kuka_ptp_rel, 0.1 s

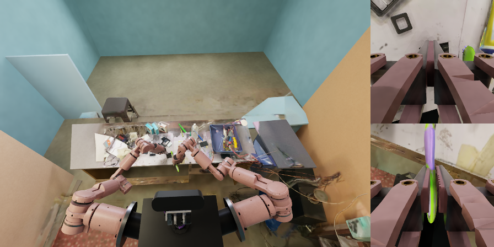R joints -37 116 77 -50 4 89 22, 386 38 38, 13 16 -98, 36 -93 -10, 7. L joints -121 -99 115 -84 -24 83 -55, 498 120 20, 18 -45 -88, 11 -88 47, 0. Camera -118 -22 1187, 62 -2 -79, -4 -100 -1

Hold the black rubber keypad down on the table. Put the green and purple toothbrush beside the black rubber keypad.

R: PTP_REL {A1 0.53, A2 0.00, A3 1.01, A4 2.42, A5 -0.81, A6 -2.61, A7 0.91}
R: GRIP(0.0)
